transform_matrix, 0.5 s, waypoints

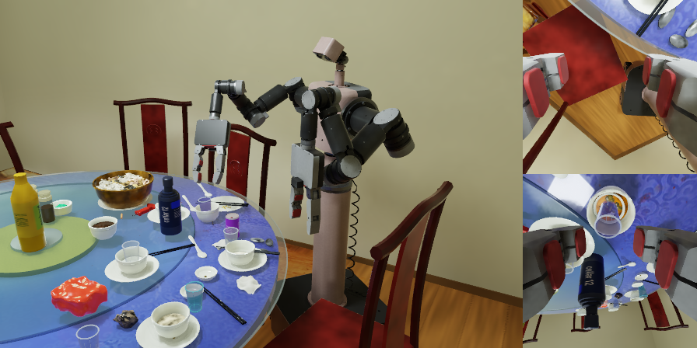R 552 -82 164, 26 43 -86, -76 64 9, 69. L 344 424 169, 1 -1 -100, 3 -100 1, 106. Camera 951 1677 850, -32 -88 -34, -94 34 0
right matrix: -0.589 -0.765 0.263 0.552 -0.636 0.638 0.434 -0.082 -0.500 0.089 -0.862 0.164; gripper: 0.069
left matrix: 0.999 0.030 0.013 0.344 0.031 -1.000 -0.006 0.424 0.012 0.006 -1.000 0.169; gripper: 0.106

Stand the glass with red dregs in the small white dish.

done
